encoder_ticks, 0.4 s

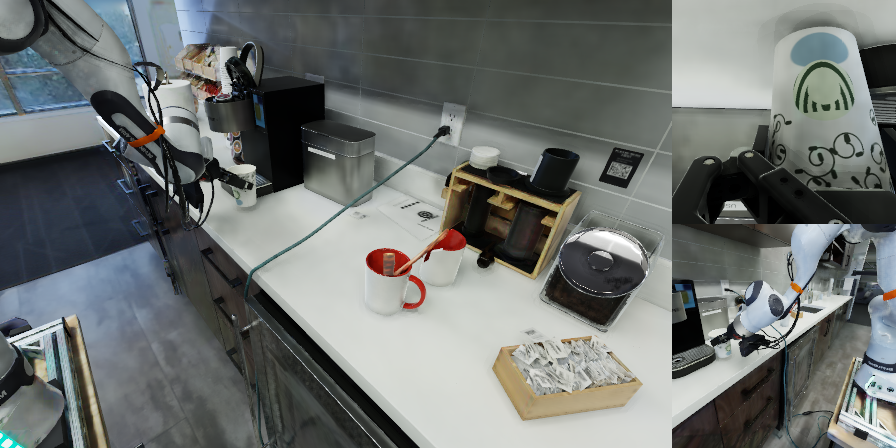R joints 33 21 -2 -119 -120 157 136, 601 339 78, 80 10 -59, -12 99 0, 81. Camera 226 -571 527, 53 65 -54, 78 -63 1
2422,2281,2027,697,685,3831,3594,81

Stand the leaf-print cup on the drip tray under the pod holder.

2422,2187,2014,649,778,3857,3489,81
